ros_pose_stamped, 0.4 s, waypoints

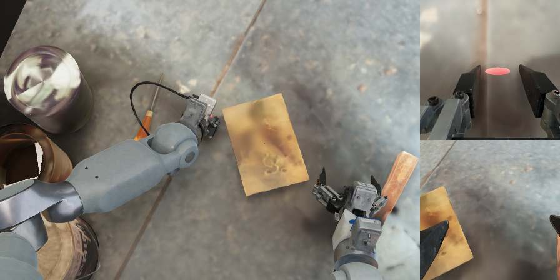R 427 -208 238, 81 12 -57, 14 -99 -1, 101. L 521 134 11, 54 -7 -84, -13 -99 0, 41. Camera 136 3 1329, 24 8 -97, 31 -95 0
right_pose: {position: {x: 0.4266, y: -0.2077, z: 0.2376}, orientation: {x: -0.885, y: -0.058, z: -0.460, w: 0.038}}
right_gripper: {position: 0.1014}
left_pose: {position: {x: 0.5214, y: 0.1336, z: 0.0113}, orientation: {x: 0.956, y: -0.062, z: 0.285, w: 0.020}}
left_gripper: {position: 0.0406}

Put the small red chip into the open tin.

left_pose: {position: {x: 0.5200, y: 0.1341, z: 0.0101}, orientation: {x: 0.957, y: -0.062, z: 0.283, w: 0.021}}
left_gripper: {position: 0.0270}
